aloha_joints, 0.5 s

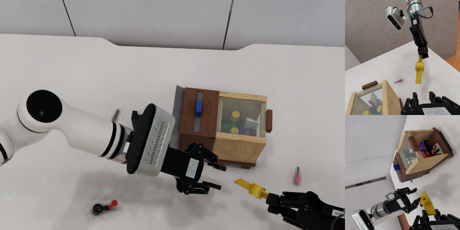R joints -9 80 -118 -94 -50 -49 -183, 245 -112 172, 34 85 -41, -33 -30 -90, 19. L joints -38 -93 129 65 -120 -55 114, 300 -19 139, -6 -83 -56, -92 26 -28, 29. Camera 94 51 776, 46 2 -89, 4 -100 0
[-0.659, -1.625, 2.248, 1.135, -2.088, -0.957, 1.981, 0.46, -0.165, 1.398, -2.060, -1.648, -0.865, -0.848, -3.199, 0.30]

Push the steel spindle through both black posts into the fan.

[-0.629, -1.473, 2.323, 1.315, -2.027, -0.817, 1.647, 0.47, -0.110, 1.253, -2.141, -1.946, -0.863, -0.639, -2.782, 0.11]
